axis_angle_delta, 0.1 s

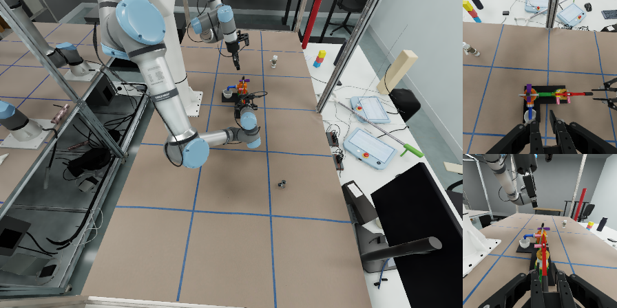R 447 -174 177, -3 90 -44, 100 5 5, 30. L 390 39 290, 26 2 -97, 7 -100 0, 26. Camera 402 -1118 1009, -2 56 -83, 100 6 1

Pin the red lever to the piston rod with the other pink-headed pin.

right position: 0.1 -0.3 2.3; rotation: -0.15 0.80 -0.58 0.1; gripper: 3.0
left position: 0.0 0.0 0.0; rotation: 0.96 -0.08 0.25 0.1; gripper: 2.6
